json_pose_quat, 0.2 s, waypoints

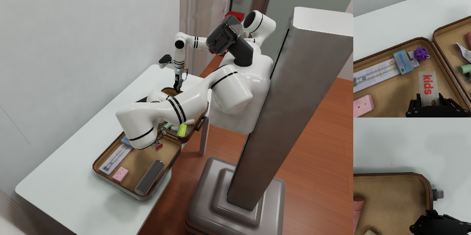R 359 -265 51, 1 0 -100, -7 -100 0, 6. L 294 180 112, 31 -17 -93, -45 -90 1, 38. Camera -72 711 894, 29 -64 -71, -91 -42 0
{"right": {"position": [0.359, -0.265, 0.051], "rotation": [0.002, 0.999, -0.033, 0.004], "gripper": 0.006}, "left": {"position": [0.294, 0.180, 0.112], "rotation": [0.047, 0.958, -0.224, 0.175], "gripper": 0.038}}

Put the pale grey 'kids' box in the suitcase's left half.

{"right": {"rotation": [-0.003, 1.000, -0.030, 0.000], "gripper": 0.000}, "left": {"position": [0.312, 0.246, 0.108], "rotation": [0.035, 0.967, -0.184, 0.174], "gripper": 0.022}}
